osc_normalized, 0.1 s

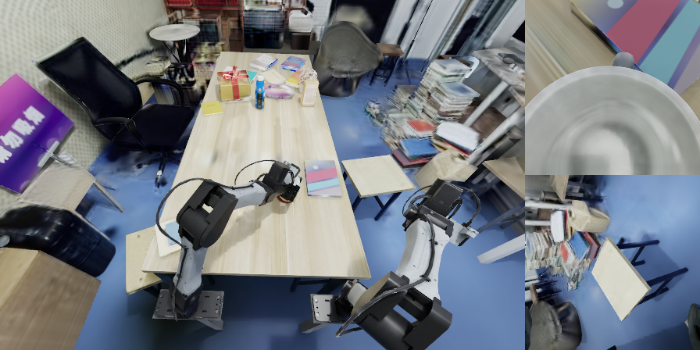R 234 -506 222, 41 -69 -59, -46 41 -79, 98. L 432 -87 85, 60 -51 -62, -62 -78 3, 78. Camera -113 34 802, 64 -1 -77, 2 -100 3

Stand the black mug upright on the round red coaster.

[0.000, 0.000, 0.000, 0.000, 0.000, 0.000, -1.00, 0.000, -0.001, 0.003, -0.008, 0.002, 0.001, 0.23]
